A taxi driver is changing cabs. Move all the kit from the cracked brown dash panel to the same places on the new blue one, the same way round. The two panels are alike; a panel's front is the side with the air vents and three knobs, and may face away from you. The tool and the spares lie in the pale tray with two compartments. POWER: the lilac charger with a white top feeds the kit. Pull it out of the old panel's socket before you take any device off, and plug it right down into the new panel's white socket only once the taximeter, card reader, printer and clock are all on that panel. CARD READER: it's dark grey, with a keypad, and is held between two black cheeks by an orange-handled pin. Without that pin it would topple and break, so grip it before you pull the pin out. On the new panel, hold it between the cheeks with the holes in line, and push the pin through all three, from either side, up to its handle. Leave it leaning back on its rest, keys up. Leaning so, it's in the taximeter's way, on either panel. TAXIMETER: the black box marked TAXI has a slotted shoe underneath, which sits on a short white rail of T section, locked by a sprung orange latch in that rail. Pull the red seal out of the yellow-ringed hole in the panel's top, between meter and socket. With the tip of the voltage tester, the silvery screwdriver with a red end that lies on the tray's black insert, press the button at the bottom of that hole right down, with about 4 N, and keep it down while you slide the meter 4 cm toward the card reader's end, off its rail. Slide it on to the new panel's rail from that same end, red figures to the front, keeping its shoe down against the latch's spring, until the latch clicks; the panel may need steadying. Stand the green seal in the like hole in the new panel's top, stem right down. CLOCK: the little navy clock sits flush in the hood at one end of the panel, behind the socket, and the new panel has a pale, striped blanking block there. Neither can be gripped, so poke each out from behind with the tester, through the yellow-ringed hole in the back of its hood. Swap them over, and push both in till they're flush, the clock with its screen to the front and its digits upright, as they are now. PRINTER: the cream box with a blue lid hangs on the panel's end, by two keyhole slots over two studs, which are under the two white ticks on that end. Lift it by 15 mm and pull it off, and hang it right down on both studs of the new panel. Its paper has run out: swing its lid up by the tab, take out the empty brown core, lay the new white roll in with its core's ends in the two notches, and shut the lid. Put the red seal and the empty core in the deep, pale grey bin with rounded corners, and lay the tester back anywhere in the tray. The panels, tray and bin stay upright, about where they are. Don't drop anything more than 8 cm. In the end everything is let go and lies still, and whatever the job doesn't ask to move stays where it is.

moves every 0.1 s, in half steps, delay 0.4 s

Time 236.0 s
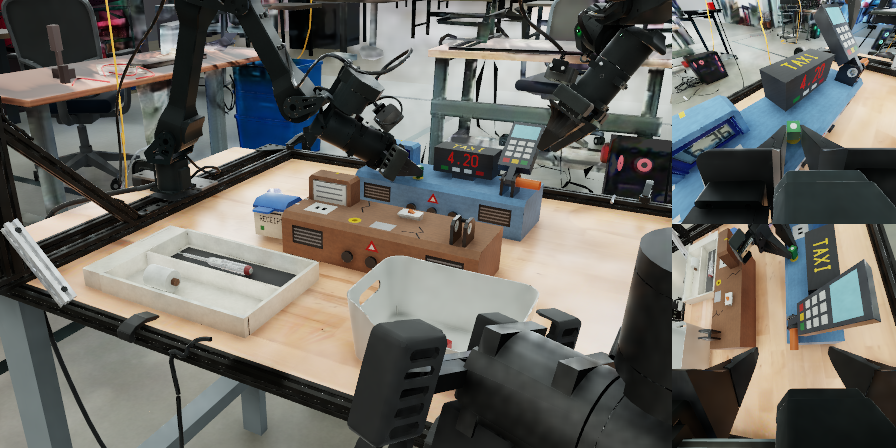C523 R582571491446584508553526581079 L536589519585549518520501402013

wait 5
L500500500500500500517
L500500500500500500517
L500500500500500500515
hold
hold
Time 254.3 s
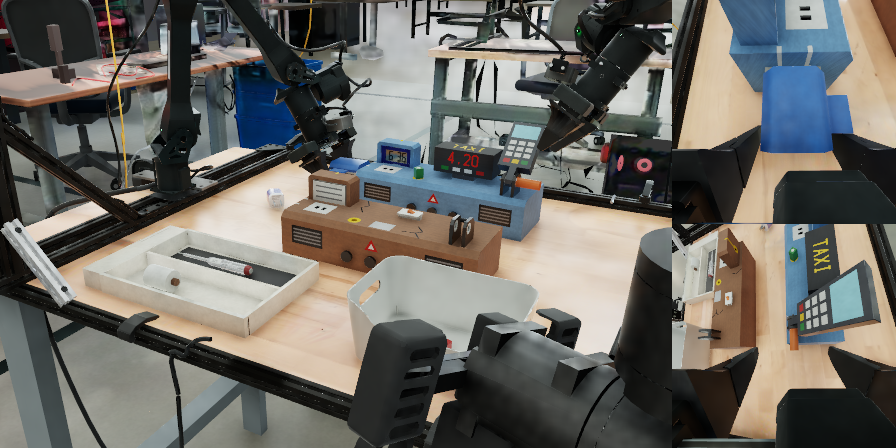C523 R582571491446584508553526581079 L503603550547582469445500417069

L488480507
L485476510
L491486505
L493484505500500500511
L490478508500500500511
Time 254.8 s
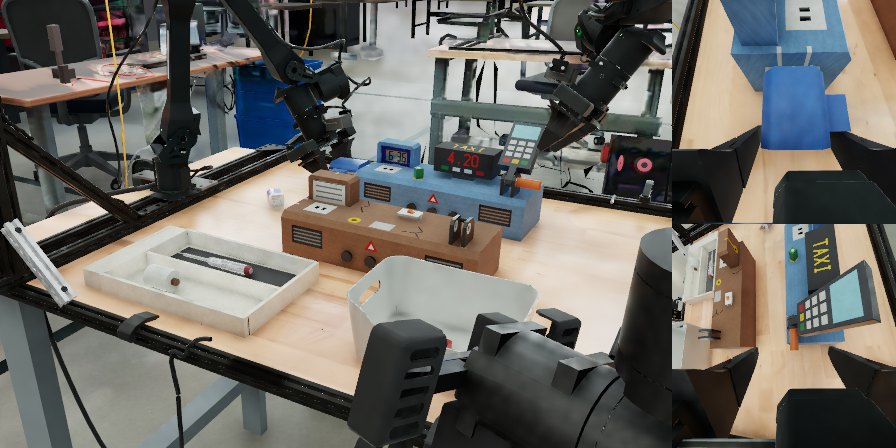C523 R582571491446584508553526581079 L502602550547582469445500416069

L486474509500500500507
L488478509
L493478505
L498474501
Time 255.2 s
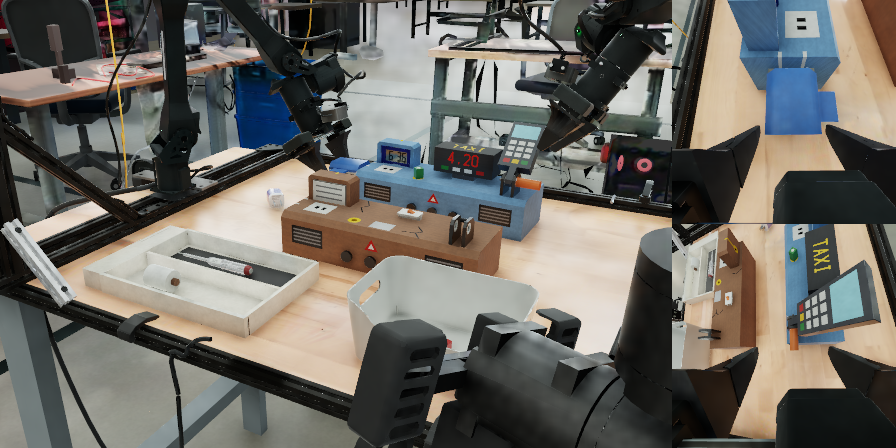C523 R582571491446584508553526581079 L500599552547582469445499416075

L500468500
L500468500
L500476500
L500476500
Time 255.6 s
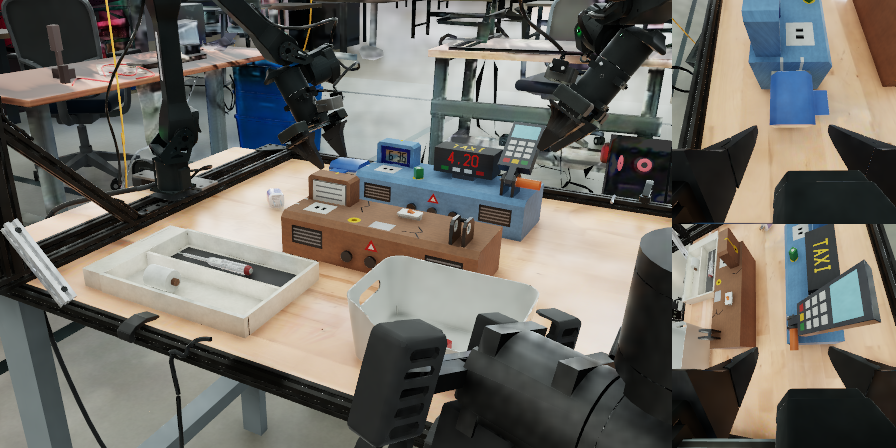C523 R582571491446584508553526581079 L498594553547582469445499416079

L500472500
L500468500
L500470500
L498476501
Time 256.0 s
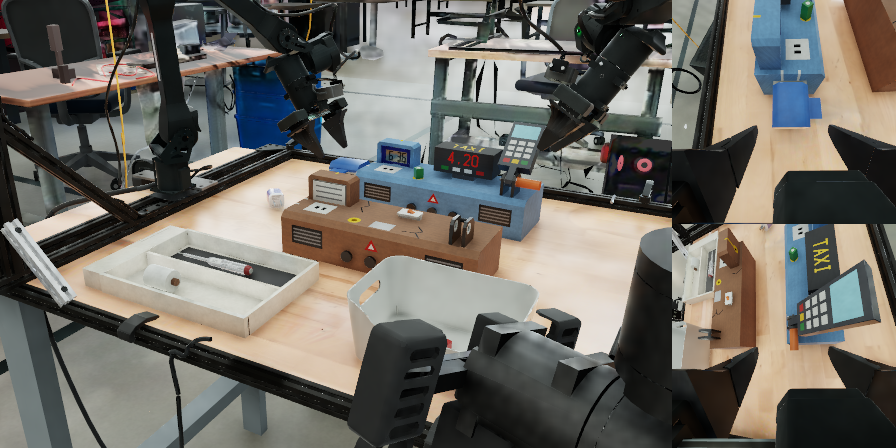C523 R582571491446584508553526581079 L498588553547582468445499416079

L500486500
L500496500
hold
hold
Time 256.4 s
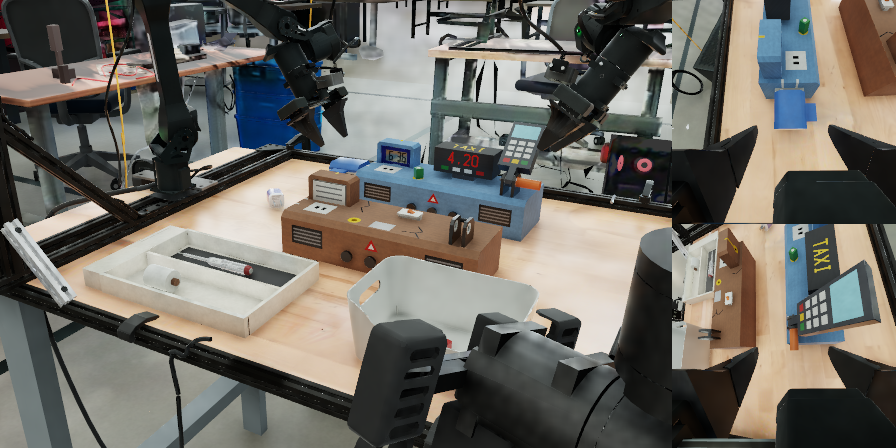C523 R582571491446584508553526581079 L498583553547582468445499416079

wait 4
L499502498503502501500
L498508494508506505500
L496518489517512511500
L492524484526520514500
L488528481534526517500
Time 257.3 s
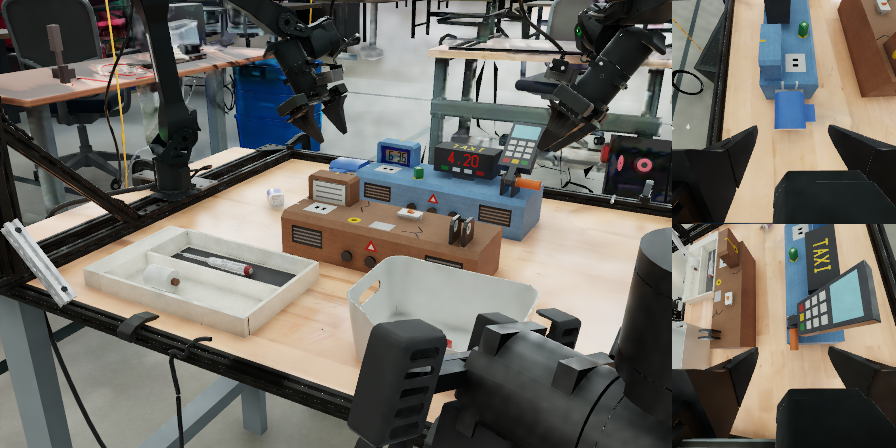C523 R582571491446584508553526581079 L498582553547582469445499416079

L487528482541532519500
L485528482548536520500
L484522485552540519500
L484514487555544520500
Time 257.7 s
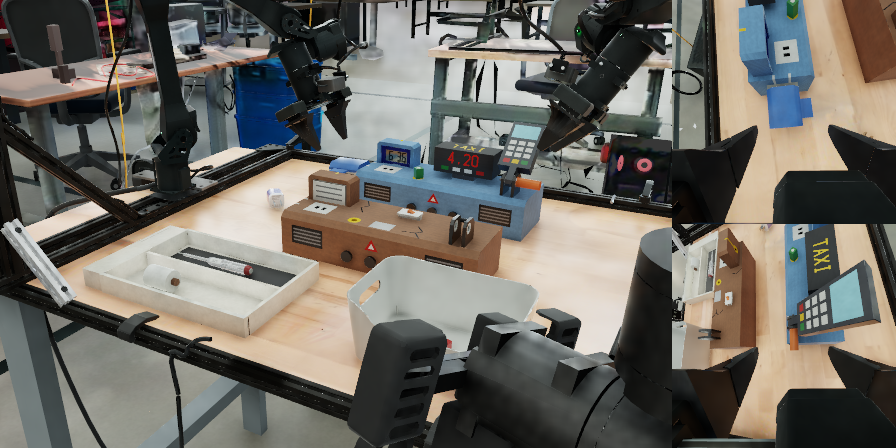C523 R582571491446584508553526581079 L497585551538589476436506423079

L485508489556546519500
L490500491558546517500
L495490491556544513500
L498482490553542510500
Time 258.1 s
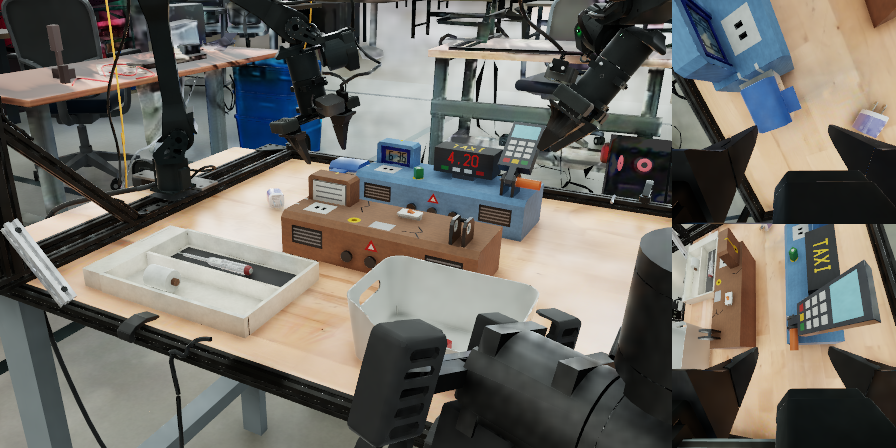C523 R582571491446584508553526581079 L494589547522598500417518447079

L501478491550538507500
L503478490545534506500
L505478490538528505500
L503482490527522503500
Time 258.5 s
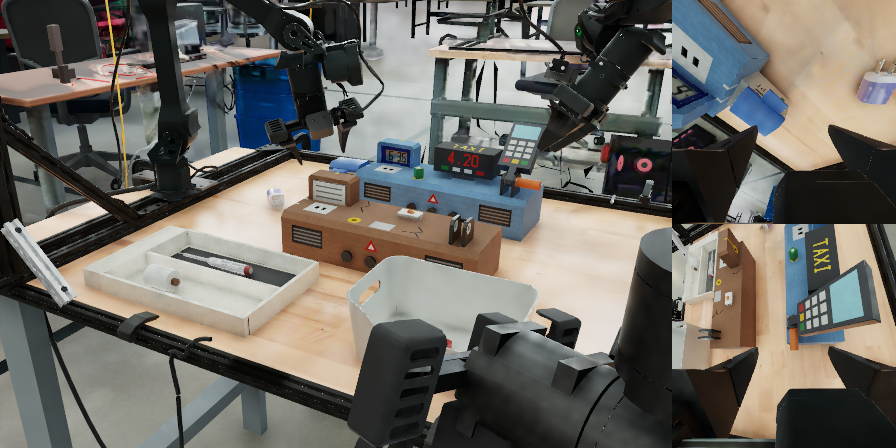C523 R582571491446584508553526581079 L492588545517594531404522485079

L502488495515514501500
L501496497506506500500
hold
hold
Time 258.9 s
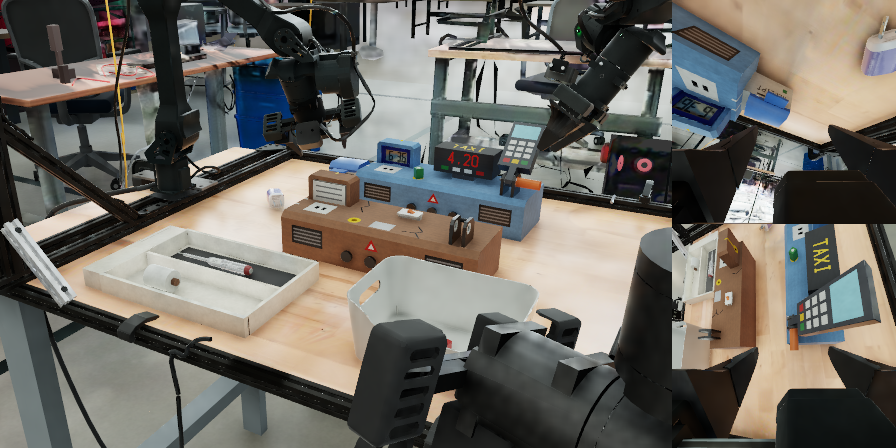C523 R582571491446584508553526581079 L493584542523582552403519513079

hold
hold
hold
hold
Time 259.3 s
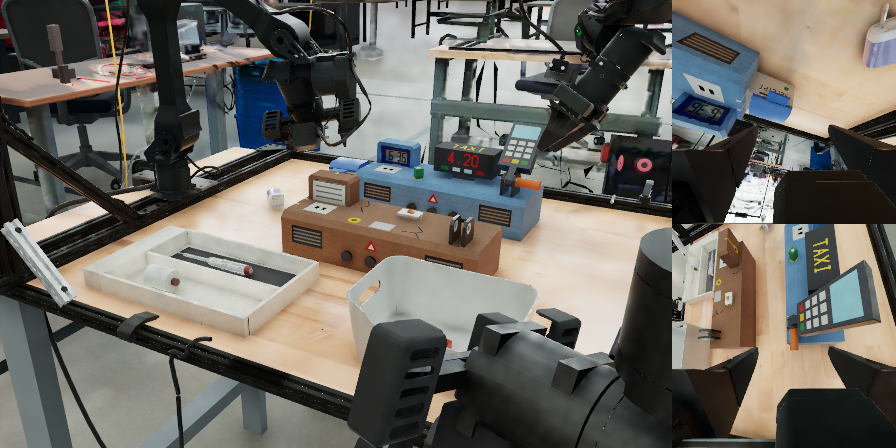C523 R582571491446584508553526581079 L494583542525580555403518519079

L503506497507504502500
L510520486526520501500
L515534473545536500500
L513538465558546500500
L506528464554542497500
L500516472539528496500
L500506489516512498500
hold
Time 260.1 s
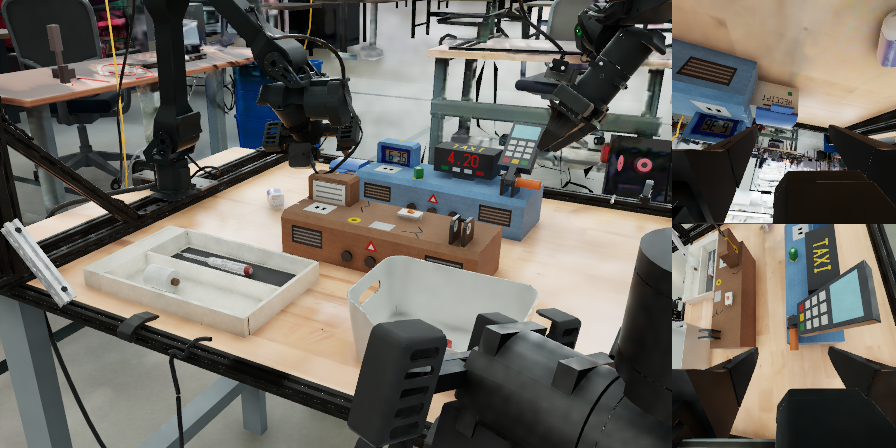C523 R582571491446584508553526581079 L495587538535567565408512538079

hold
hold
hold
hold
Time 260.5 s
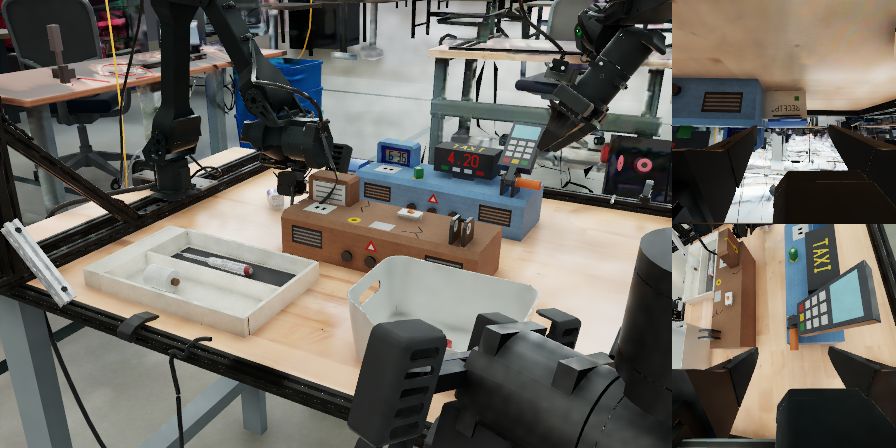C523 R582571491446584508553526581079 L496590534548551571416503555079

L505506509502500499495
L513510517503498497495
L514514520505498496495
L516514520503500497495
L514514520502500499495
L514512520500500500495
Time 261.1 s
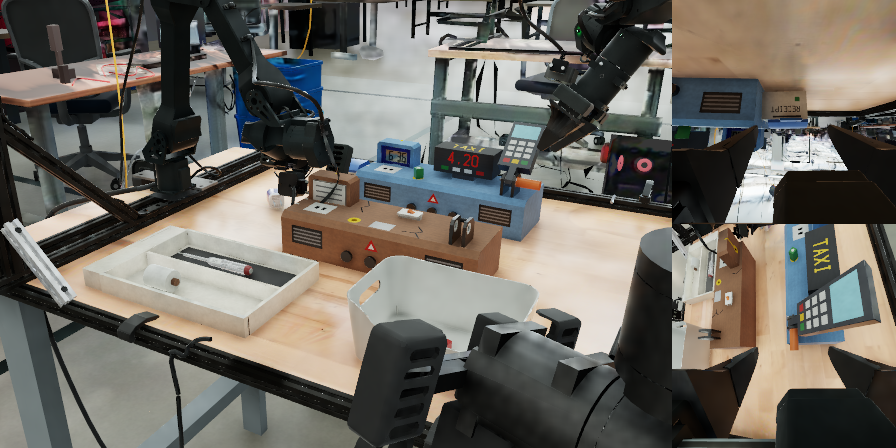C523 R582571491446584508553526581079 L496591535548551571416503555076

L509508514500500500495
L507504506500500500495
L503504503500500500495
L504502505500500500495
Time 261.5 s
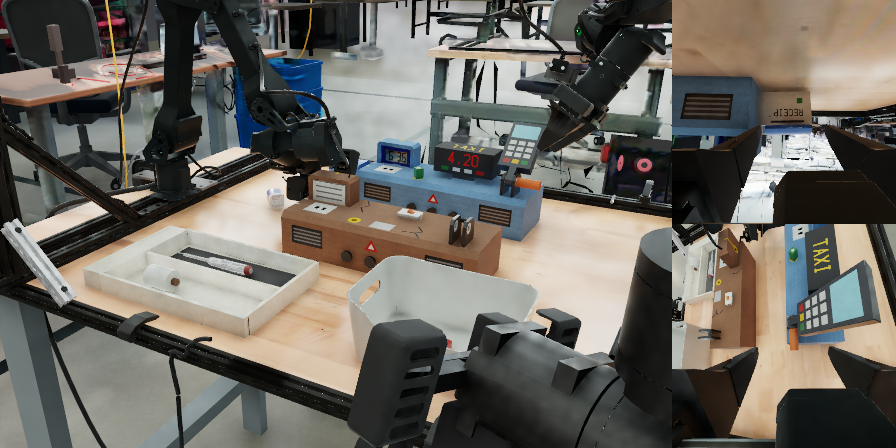C523 R582571491446584508553526581079 L499593539549549573416503554070

L501502504500500500495
L500502500500500500495
L500500500500500500495
L502500499500500500495
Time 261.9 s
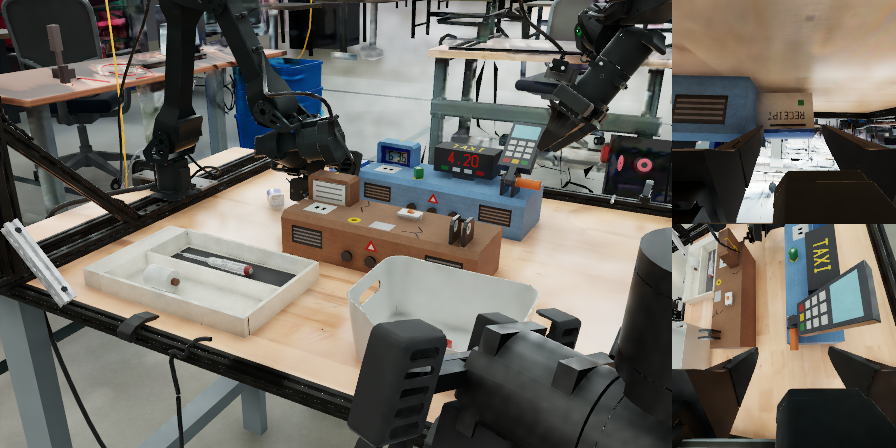C523 R582571491446584508553526581079 L500595540549549573416504554064

L500500500500500500495
L499500498500500500495
L500500500500500500495
L500500500500500500495
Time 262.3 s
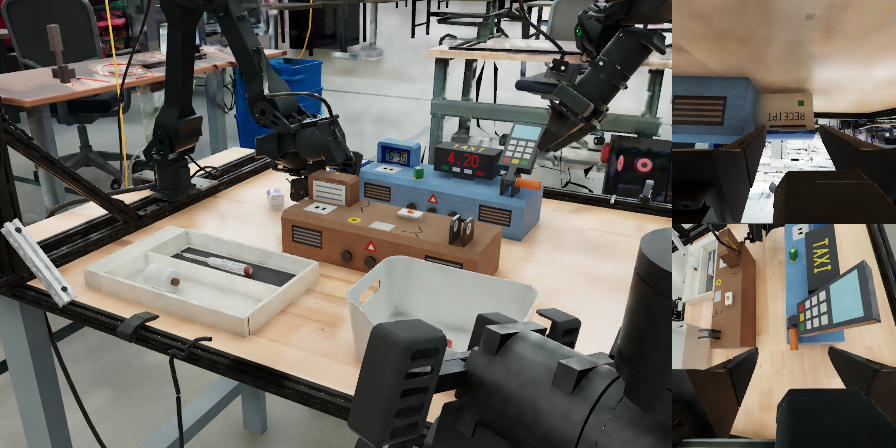C523 R582571491446584508553526581079 L501595541549549573416503554057

L500500500500500500495
L500500500500500500495
L500500500500500500495
L500500500500500500495
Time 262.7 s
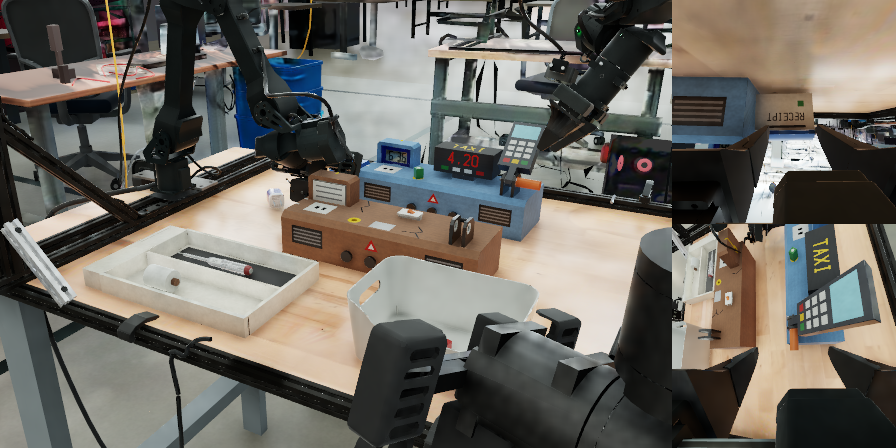C523 R582571491446584508553526581079 L500595540549549573416503554051

L500500500500500500495
L500500500500500500495
L500500500500500500495
L500500500500500500495
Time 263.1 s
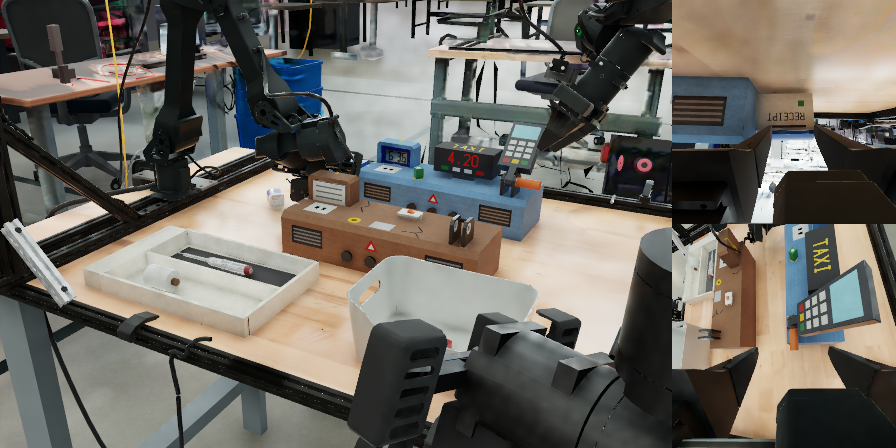C523 R582571491446584508553526581079 L501595540549549573416503554045

L500500500500500500495
L500500500500500500495
L500500500500500500495
L500500500500500500495
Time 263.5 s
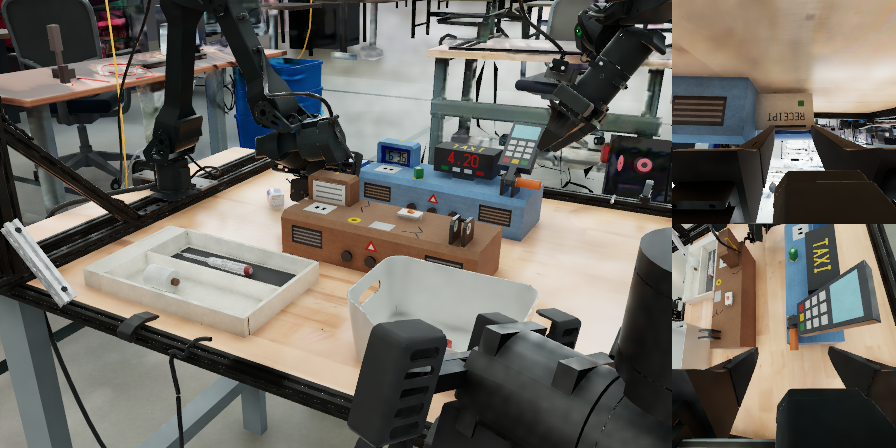C523 R582571491446584508553526581079 L501595540549549573416503554038

L500498500500500500495
L500500500500502500495
L500500500500500500495
L500500500500500500495
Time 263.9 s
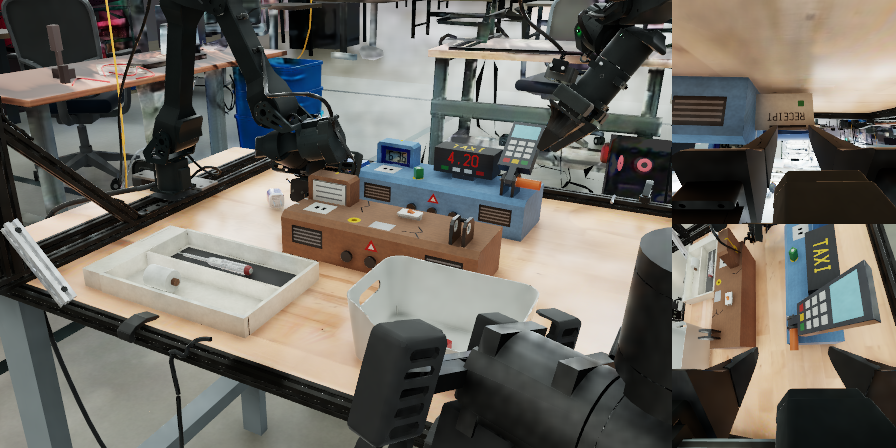C523 R582571491446584508553526581079 L500595540549549573416503554032

L501490502491500505508
L499484503485502510500
L503478501481502512500
L501478504485502510500
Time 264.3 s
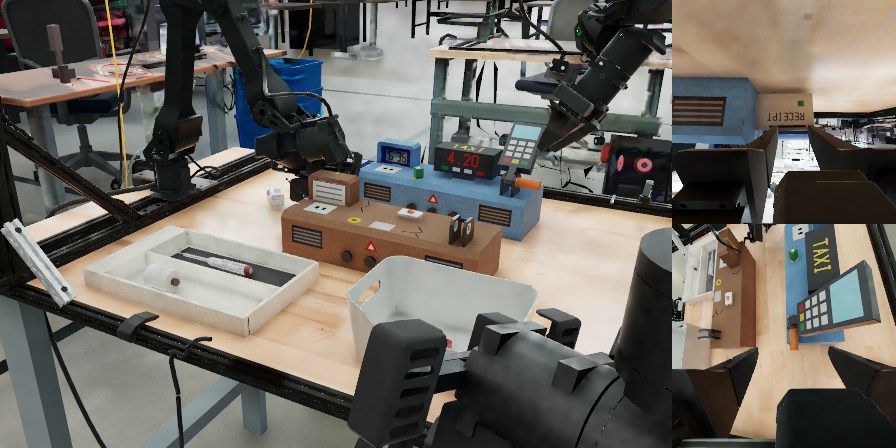C523 R582571491446584508553526581079 L500595540549549572416503554032

L502478506485500510500
L505478507484500508500
L504480509484500508500
L505480509486502509500
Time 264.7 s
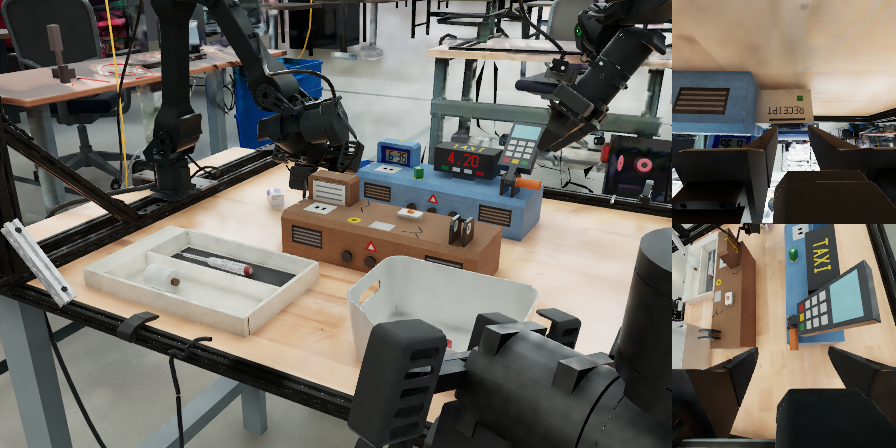C523 R582571491446584508553526581079 L501592541546559567416503555032

L506480511486502509500
L506480511485502510500
L507482512485500510500
L507484512485500510500
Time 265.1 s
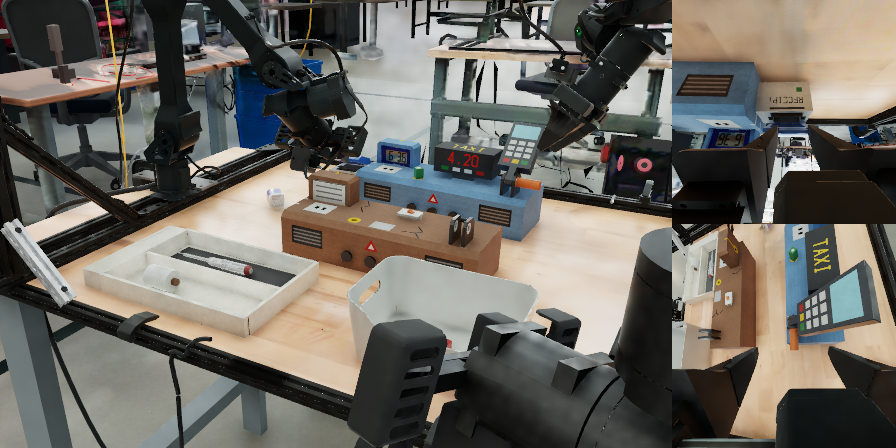C523 R582571491446584508553526581079 L501588542541569559416503554032

L508482514484502508500
L508486514485502510500
L510486515486500509500
L510486515486500509500
